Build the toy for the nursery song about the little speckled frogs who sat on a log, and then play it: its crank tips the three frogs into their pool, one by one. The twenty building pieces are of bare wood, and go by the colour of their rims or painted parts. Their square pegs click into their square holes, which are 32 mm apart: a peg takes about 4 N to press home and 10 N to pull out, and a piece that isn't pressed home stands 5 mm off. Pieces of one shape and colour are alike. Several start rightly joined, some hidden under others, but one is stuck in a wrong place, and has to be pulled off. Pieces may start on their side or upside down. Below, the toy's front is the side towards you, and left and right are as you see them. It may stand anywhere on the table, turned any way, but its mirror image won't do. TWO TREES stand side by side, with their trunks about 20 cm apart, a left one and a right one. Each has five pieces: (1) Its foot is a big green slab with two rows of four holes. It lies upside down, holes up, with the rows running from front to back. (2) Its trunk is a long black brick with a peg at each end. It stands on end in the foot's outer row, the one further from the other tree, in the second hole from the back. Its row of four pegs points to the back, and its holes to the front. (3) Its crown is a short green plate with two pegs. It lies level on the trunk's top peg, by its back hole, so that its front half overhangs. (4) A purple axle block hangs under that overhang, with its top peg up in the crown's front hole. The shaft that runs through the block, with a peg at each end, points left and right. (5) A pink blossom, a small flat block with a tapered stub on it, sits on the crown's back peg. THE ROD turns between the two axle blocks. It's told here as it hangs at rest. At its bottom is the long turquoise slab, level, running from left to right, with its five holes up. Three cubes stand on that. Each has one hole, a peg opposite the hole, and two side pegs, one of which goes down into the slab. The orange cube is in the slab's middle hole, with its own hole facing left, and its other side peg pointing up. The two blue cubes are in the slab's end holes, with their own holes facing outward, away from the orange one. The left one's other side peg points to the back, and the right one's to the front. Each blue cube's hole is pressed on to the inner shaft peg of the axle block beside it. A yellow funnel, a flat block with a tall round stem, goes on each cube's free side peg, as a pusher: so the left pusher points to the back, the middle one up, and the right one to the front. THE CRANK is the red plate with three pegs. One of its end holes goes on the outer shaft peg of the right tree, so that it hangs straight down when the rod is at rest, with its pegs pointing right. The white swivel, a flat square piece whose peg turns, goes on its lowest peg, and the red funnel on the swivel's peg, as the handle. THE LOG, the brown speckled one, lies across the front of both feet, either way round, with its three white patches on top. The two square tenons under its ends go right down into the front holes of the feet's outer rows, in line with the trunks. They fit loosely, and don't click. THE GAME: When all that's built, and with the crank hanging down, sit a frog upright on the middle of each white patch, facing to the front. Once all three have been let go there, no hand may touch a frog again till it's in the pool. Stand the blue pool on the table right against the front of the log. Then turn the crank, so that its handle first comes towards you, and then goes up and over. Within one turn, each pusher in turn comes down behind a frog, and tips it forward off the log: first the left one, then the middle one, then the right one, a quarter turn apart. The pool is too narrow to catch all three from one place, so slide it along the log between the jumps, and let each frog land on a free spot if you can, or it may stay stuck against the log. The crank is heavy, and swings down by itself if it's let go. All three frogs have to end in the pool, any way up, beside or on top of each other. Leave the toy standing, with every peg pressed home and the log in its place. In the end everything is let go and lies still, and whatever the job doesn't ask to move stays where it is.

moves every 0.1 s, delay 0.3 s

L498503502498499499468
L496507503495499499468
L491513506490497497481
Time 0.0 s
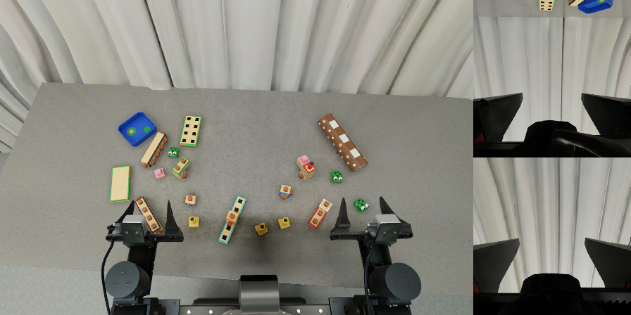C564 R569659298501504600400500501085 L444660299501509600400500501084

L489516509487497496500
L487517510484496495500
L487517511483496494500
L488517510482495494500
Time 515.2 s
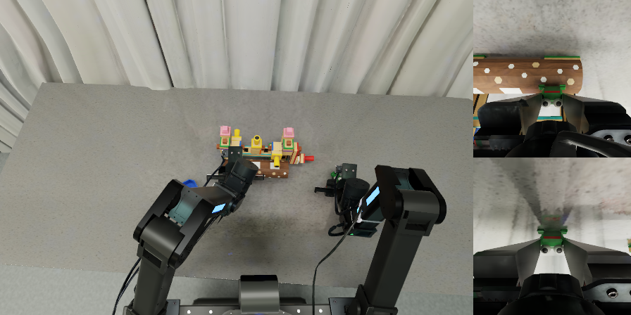C564 R581727336511565575401501513028 L494712342501572570400499503028

hold
hold
hold
hold
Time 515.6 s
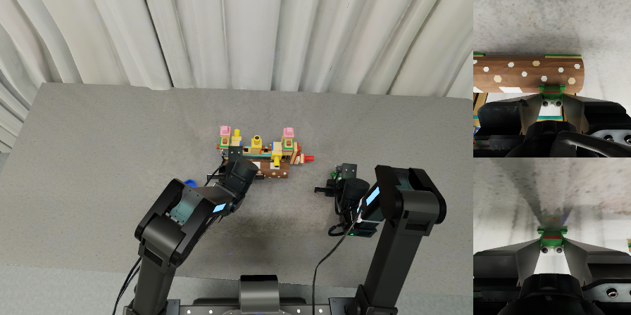C564 R581727336511565575401501513028 L495712343501571571400500502028

hold
L500499500
L500496500
L500495500
L501494501
L501494503
L502495505501502500490
L502494507502502499490
L502494508502502499490
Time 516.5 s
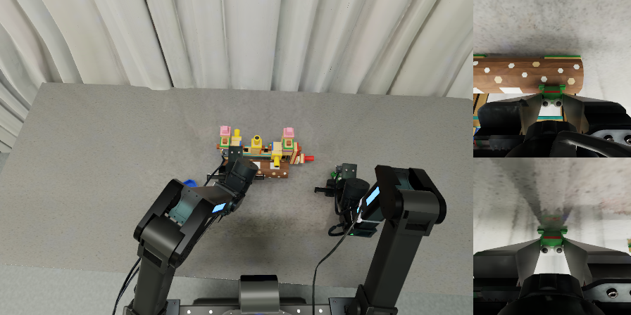C564 R581727336511565575401501513028 L495712342501572569400499503028

L502496507
L502497505
L502498504
L501499504
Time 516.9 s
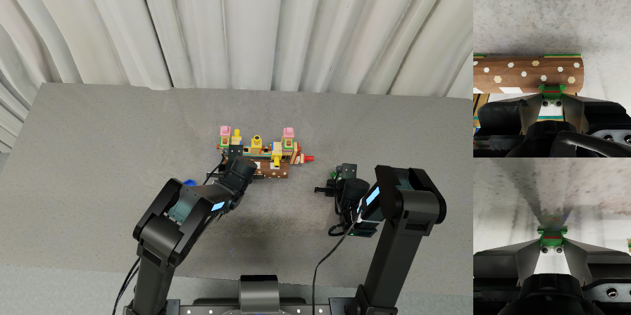C564 R581727336511565575401501513028 L495712343503572569400499505028

L501500503
L501502502
hold
hold
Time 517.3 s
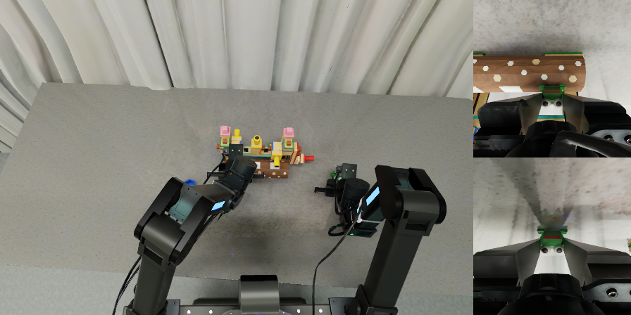C564 R581727336511565575401501513028 L495712344503572570400499505028

hold
hold
L500501500500501500517
L500501500500501500517
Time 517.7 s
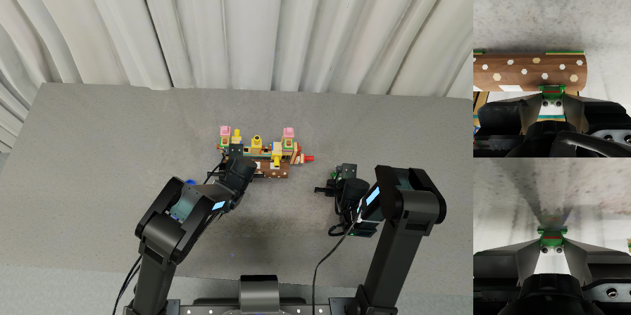C564 R581727336511565575401501513028 L495712345504571571400500505028

L500501500500500500515
L500496503
L501493504
L501493505
L501493505
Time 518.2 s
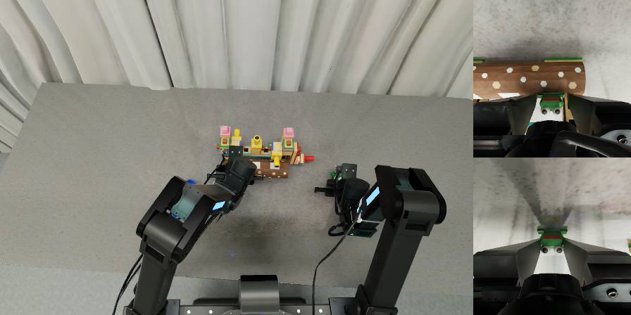C564 R581727336511565575401501513028 L495714343504573569400499506044

R500493500 L501489501
R500487500 L501484497
R489486496496498502490 L500477492503500499500
R477490490492496504490 L500474488503500499500
R466494484489495505490 L493477483503504499500
R464496482488496505490 L486480480502508499500
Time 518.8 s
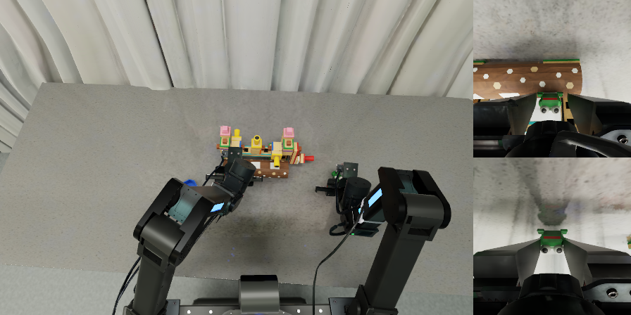C564 R580724336511566575401501513028 L494713341504573568400499507044

R477498488492498503490 L490485490503507499500
R479497487492498502490 L487487492503509499500
R474494484492498501490 L481490488503513499500
R472493485493497501490 L480490488503513499500
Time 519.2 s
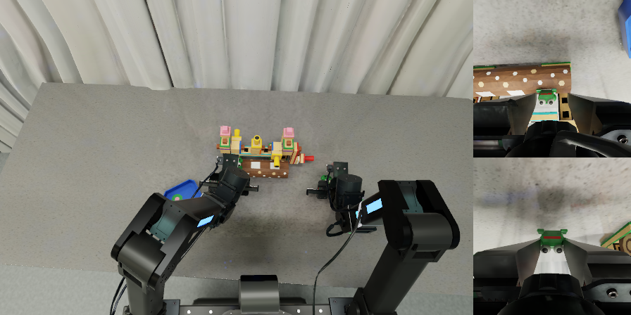C564 R569721330502575567400497507028 L490707333507574567401498513044

R472494485493498500490 L484491492504514499500
R470492486493499499490 L485491493504515499500
R466490486493498498490 L482492492504515499500
R480493491496499498490 L490491497504510499500
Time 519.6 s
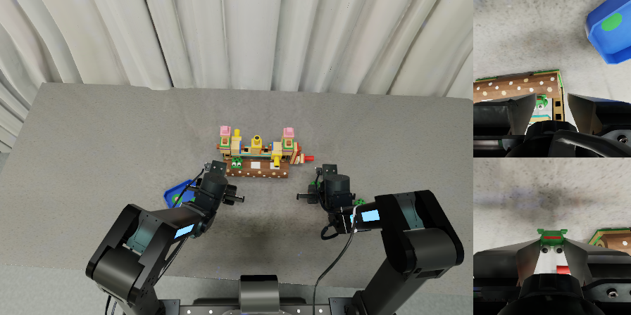C564 R560718325499581559400496503028 L482707326516575564404499526044

R480493494498500497490 L491492497504511499480
R473489497500500496490 L487493495504513500480
R464485498501499496490 L481495493503514500488
R478490499501500497490 L490494497503511500500
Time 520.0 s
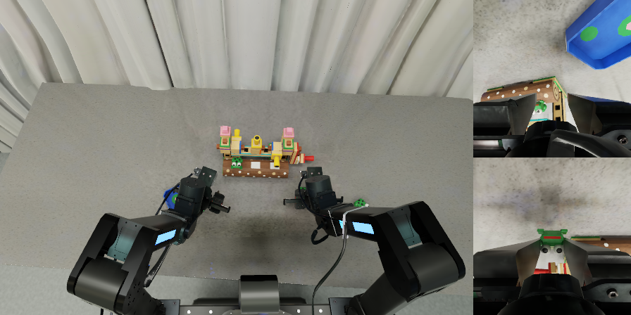C564 R550716319499585552400499500028 L475707321526576560408499540040

R479490504505502498490 L490495495503512500500
R474488510510502497490 L485496493503514500500
R467485515512501498490 L480497491503515500500
R475487523515504500490 L478499488502518501500
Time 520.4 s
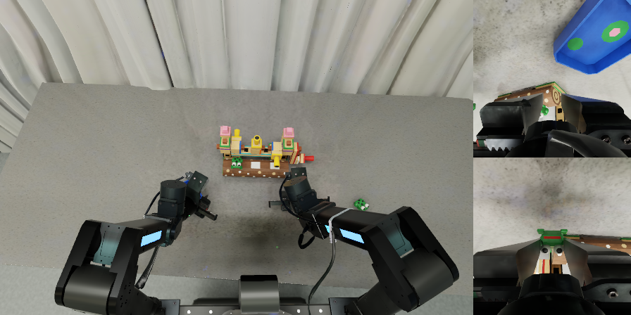C564 R539713318501585553400503497028 L469708317534576555415500552025

R481489530518506501490 L474500485502520501500
R489491525514505501490 L482499489503516501500
R494492522512504502490 L482501488503517500500
R498494520511504502490 L477503487502518500500
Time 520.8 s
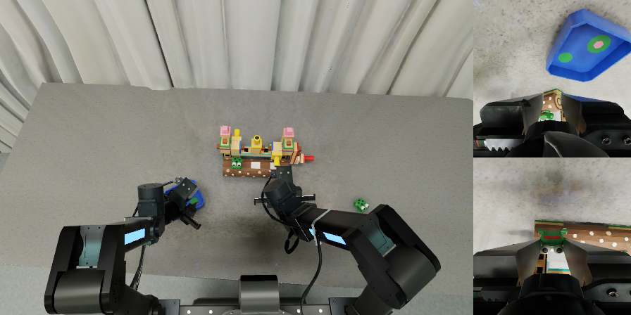C564 R529710323503577564400505499028 L460709312543577548425501566025

R499495517509504502490 L478503487502515501500
R500495515506503501490 L483508487502515500500
R500496514504502500490 L484512489503515500500
R501497510 L488508494503511500500
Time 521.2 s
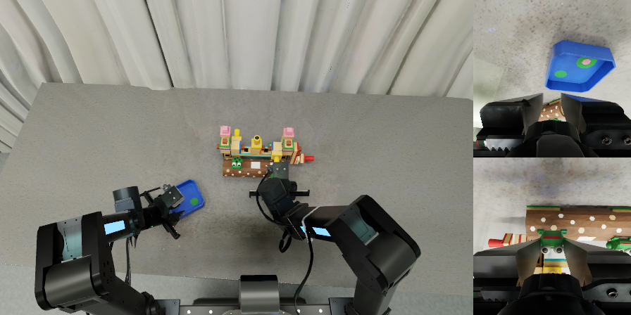C564 R527709330504569573400502504028 L450712307550578538438501578025

R501498511 L499504500503507500500
R501498514 L506504505503504499500
R501499516 L505502505503502499500
R500499515 L502498505503501499500
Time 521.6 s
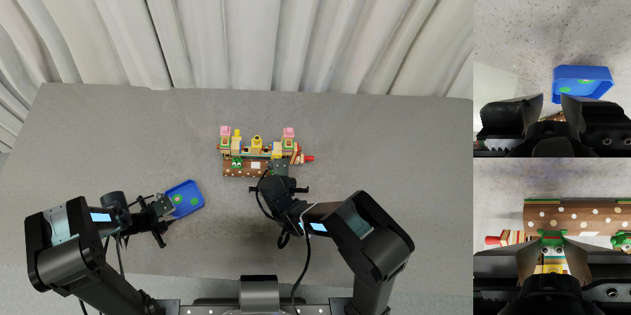C564 R527709333505566575400501505028 L445717303554578531450501586025

R499500513 L501496505
R499500513 L501496505
R498500509 L501495504
R498500508 L501495504
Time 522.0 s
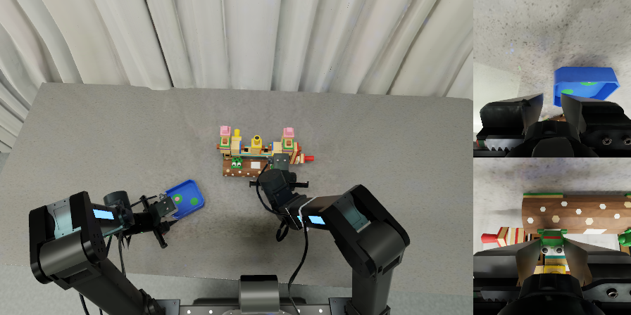C564 R527709338506566575400502506028 L446719303555578530452501588025

R498500508 L501495504
R499500507 L501495504
R498500507 L501495504
R498501507 L501495504
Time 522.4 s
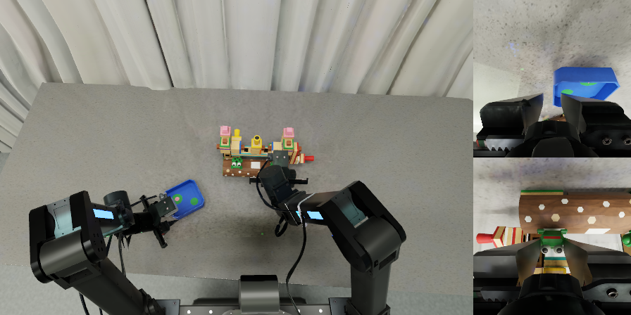C564 R527710340506566575400502506028 L446719303555578530452501588025

R498502506 L501495504
R498503504 L501497503
R498501503 L501498501
R499501502
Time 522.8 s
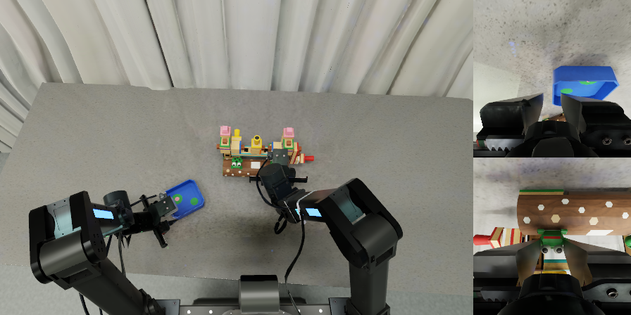C564 R528711342506566575400502506028 L446718303556577530452500588025

hold
hold
hold
hold
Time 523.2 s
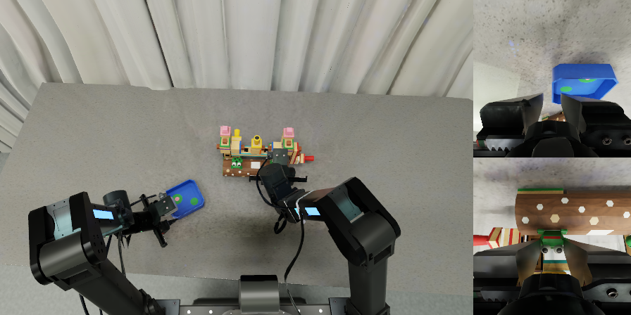C564 R527711343506565576400502506028 L446718304556577531452500588025

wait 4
R499501499499499500514
R499501499499499500509
R500501499499500500506
R501498501
R501497501
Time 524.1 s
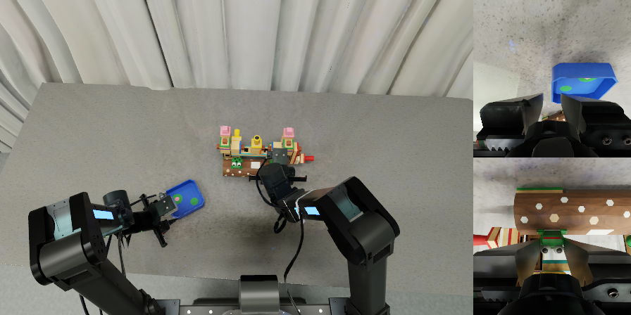C564 R527712343505565575400501506033 L446717304556577531452499588025

R501497501
R501494498
R500491494
R499485488
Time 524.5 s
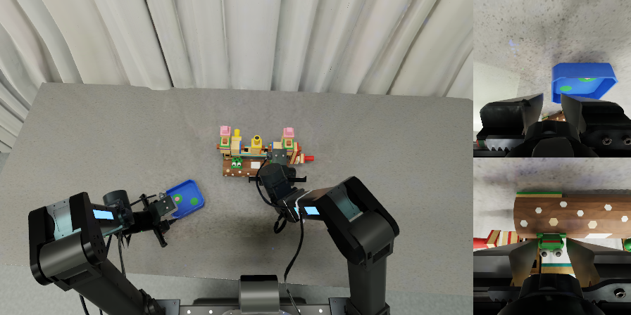C564 R527713342505566575400502505036 L446717304556577531452499588025

R498481483
R503479479502500500514
R507480477501499499514
R518485478501495499508
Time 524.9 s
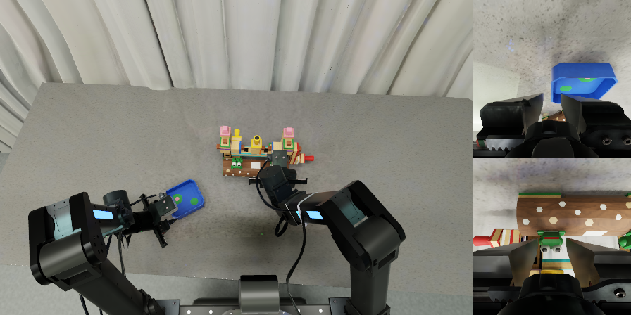C564 R527710339504567574400501504036 L446717304556577531452499588025

R526491479500492499500
R521494487501494500500
R519495490502492500500
R524496488501489500500
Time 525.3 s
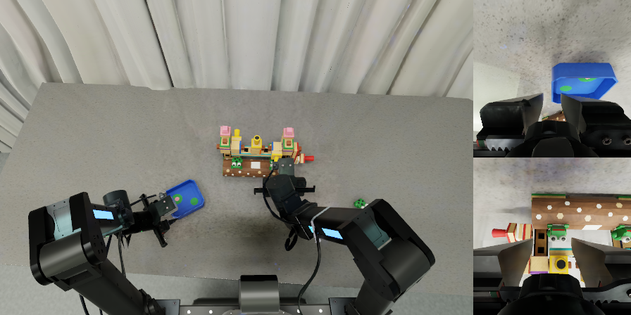C564 R531705330501567574400502500049 L446717304556577531452499588025

R531497487501488499500
R530497488501486499500
R530498488501485499500
R523498491502487499500
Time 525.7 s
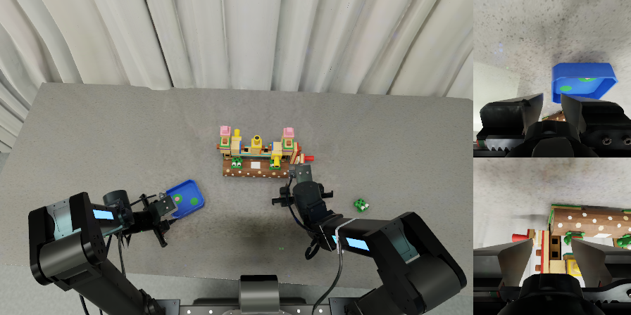C564 R542705324494569572400501490049 L446717304556577531452499588025

R523499490502487499500
R527499489501486499500
R521498492501489499500
R520501490500488499500
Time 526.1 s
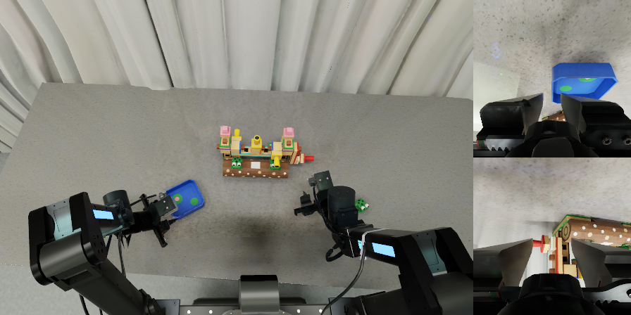C564 R554707319484570569403501476049 L446717304556577531452500588025

R525502488500488499500
R521501491500490499500
R520502490501490499500
R526503488501490499500
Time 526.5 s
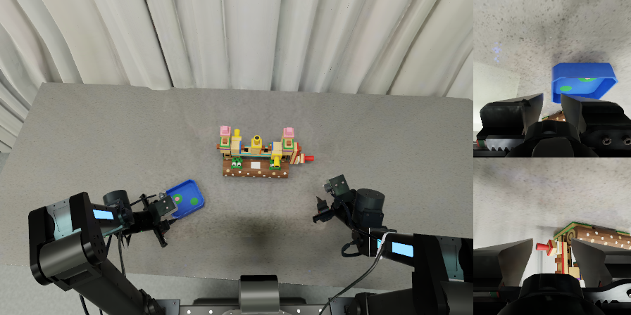C564 R564708315475571566407501464049 L446717304556577531452500588025

R525503489500491499500
R523503489500493499500
R527504488501496500500
R531505487
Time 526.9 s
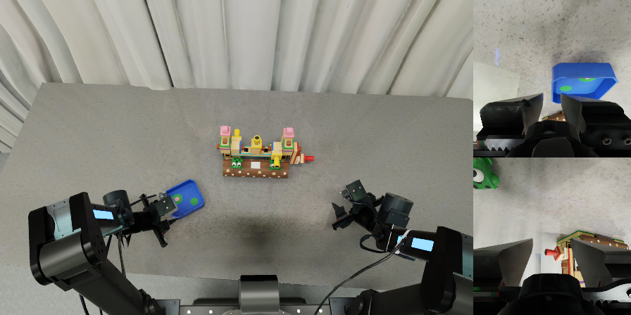C564 R575709311470572563410501456049 L446717304556577531452500588025

R531506488501497500500
R528506489501497500500
R524506490501497500500
R516503493502497500500
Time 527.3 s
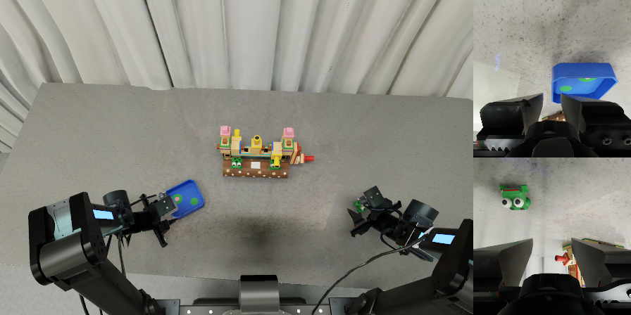C564 R587712307469572562411501454049 L446717304556577531452500588025

R512504497
R510504499
R510504500
R507503500
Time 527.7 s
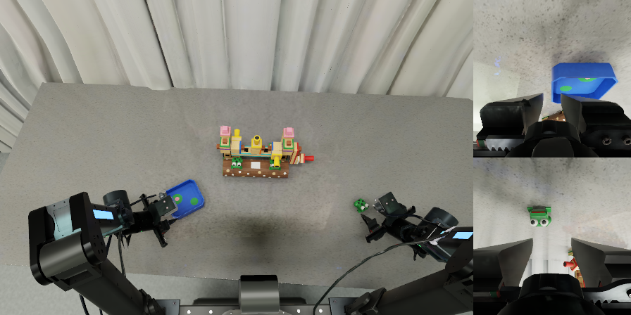C564 R597715304468572562412502452049 L446717304556577531452500588025

R505502500
R503501500
R501501502
R498502504
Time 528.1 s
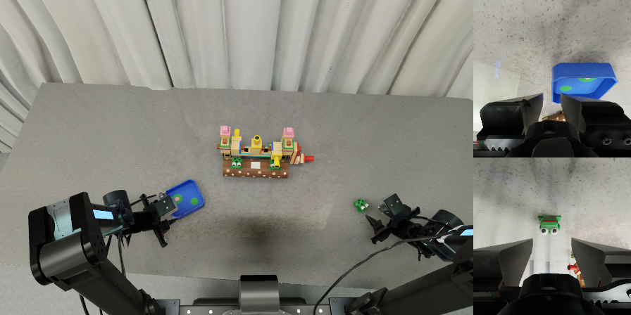C564 R601718304468572562412502452049 L446717304556577531452500588025

R497503506
R497501505
R498499504
R498497502
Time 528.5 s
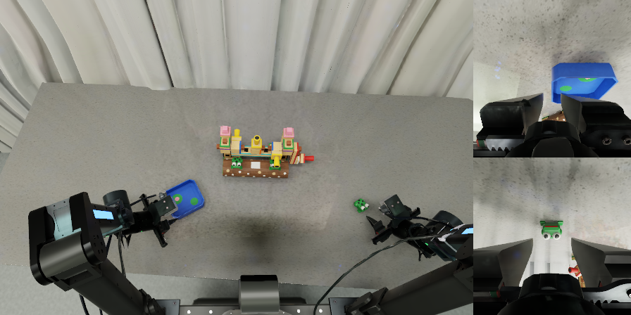C564 R602720304467572561413502452049 L446717304556577531452500588025

R498497502
R498497502
R498497502
R498497502
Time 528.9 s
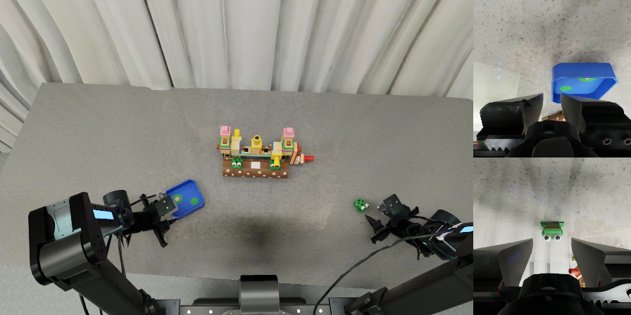C564 R602720305468572562413502451049 L446717304556577531452500588025

R497497501
R497497501
R498497501
R498497501
R498497501
R498497501
R498497501
R498497501
R498497501
R498498501
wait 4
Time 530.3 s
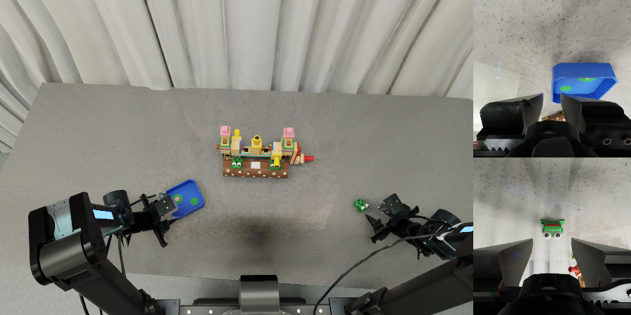C564 R602720305467571562413502451049 L446717304556577531452500588025

R498503502
R497505504
R497508507
R497509508500501499500
R499507506
R501507505
R501508504
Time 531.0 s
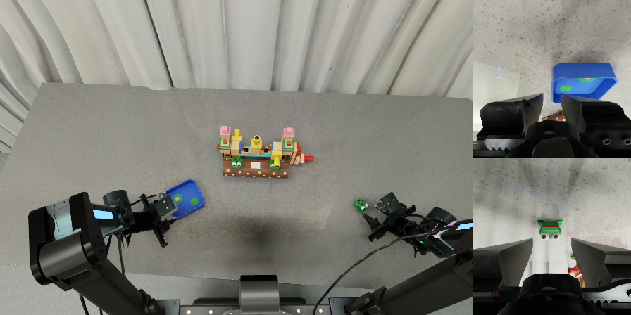C564 R600721307466571562413501451049 L446717304556577531452500588025

R500508504
R501507504
R501507504
R501508504
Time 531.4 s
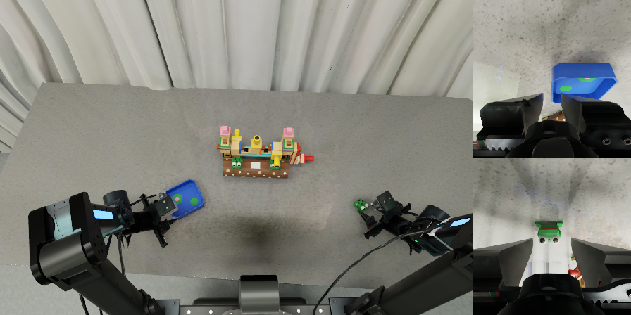C564 R598723309466570563413501451049 L446717304556577531452500588025

R502506503
R503504502
R504503500
R503503500499501499460
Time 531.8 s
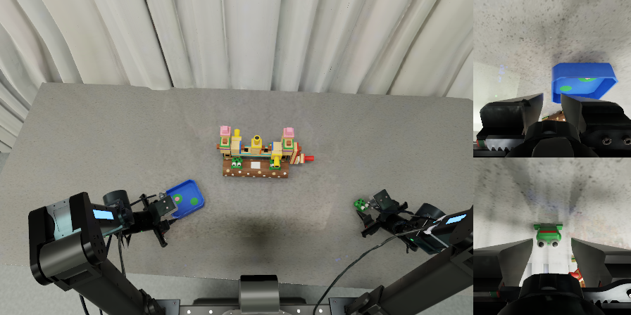C564 R597725310466570562413501451049 L446717304556577531452500588025

R503503500499501499460
R504502500499501499465
R503502499499501498473
R503503499499501498473
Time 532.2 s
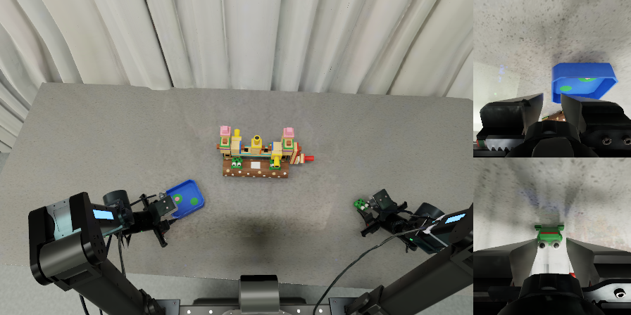C564 R597725311466570563413501451032 L446717304556577531452500588025

R503503499499501499473
R503502499
R503502499
R503502499
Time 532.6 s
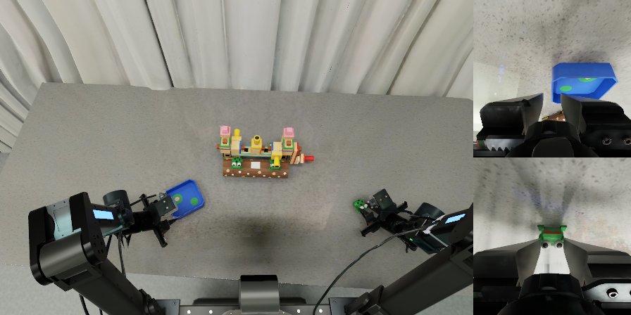C564 R598725311466570563413501452028 L446717304556577531452500588025

R503502499
R503503499
R503502499
R502502499
R502502499
R502502499
R502502499
R502502499
R502502499
R502502499
R502502499
R502502499
R502502499
R501502499
R501502499
R501496499
R501490499
R495482500497499502490
R486475502497498506490
R473477506496499508490
R463482507495499509490
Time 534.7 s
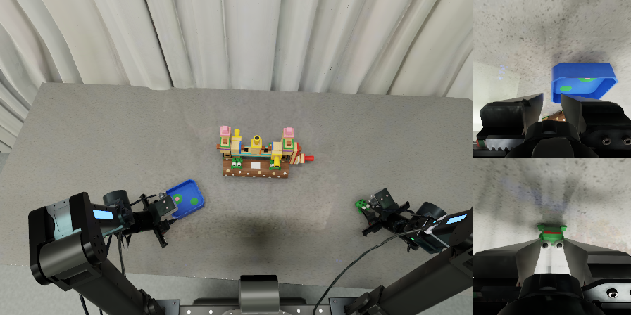C564 R599724310469573561412502453028 L446717304556577531452500588025

R461486508495500509490
R461488508495501508490
R460489509495502507490
R461489510496502507490
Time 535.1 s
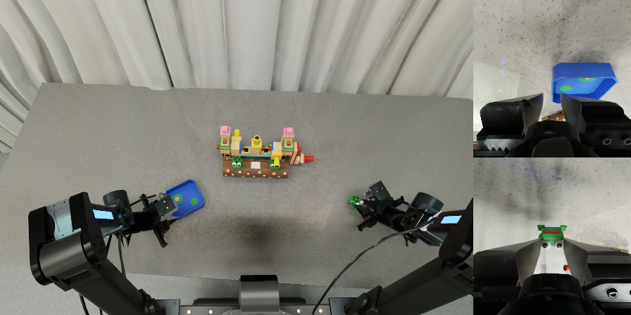C564 R590717312463574556413493452028 L446717304556577531452500588025

R462489511497504506490
R461489511497504505490
R461489512497505504490
R462490513498506503490
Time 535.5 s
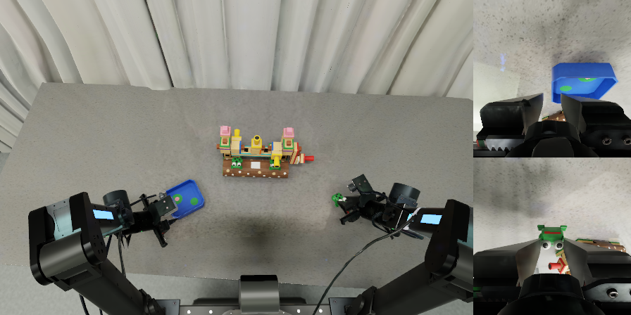C564 R576714314460576550412483455028 L446717304556577531452500588025

R462490512498506503490
R463490512498506502490
R463490512499507501490
R463490513500508500490
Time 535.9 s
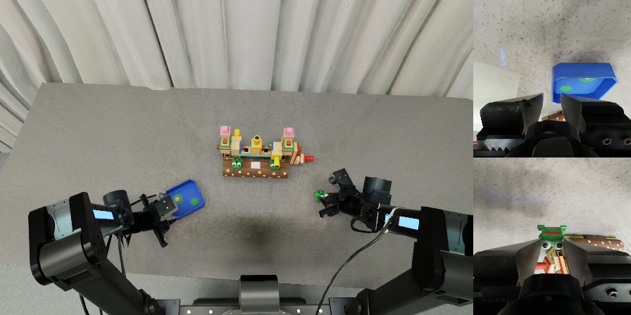C564 R561712316461579548410479461028 L446717304556577531452500588025

R465490513501508500490
R465489513501509499490
R463490513501510498490
R465491512501509498490
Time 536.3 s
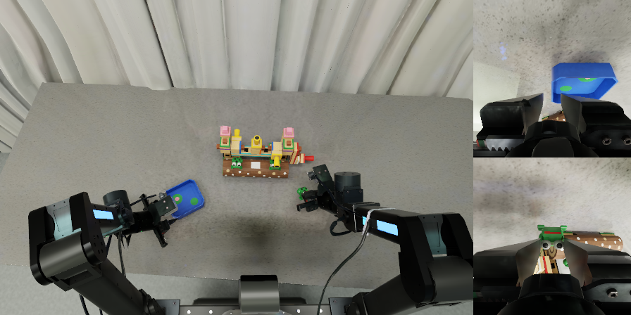C564 R548711319466581548407480469028 L446717304556577531452500588025

R466494511501510497490
R465494511502511496490
R463494511503511496490
R464494512503511495490
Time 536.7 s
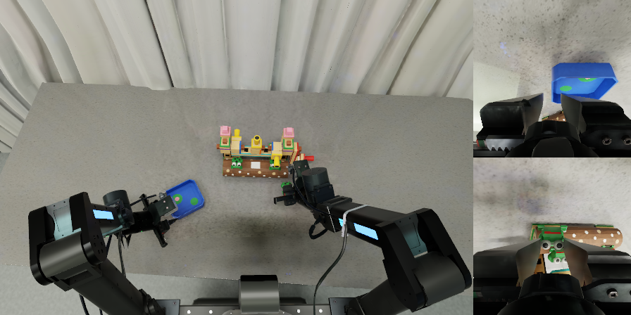C564 R535709322476582552403484479028 L446717304556577531452500588025

R464495513503512494490
R468496511503511495490
R474497513503510495490
R478497517503510494490
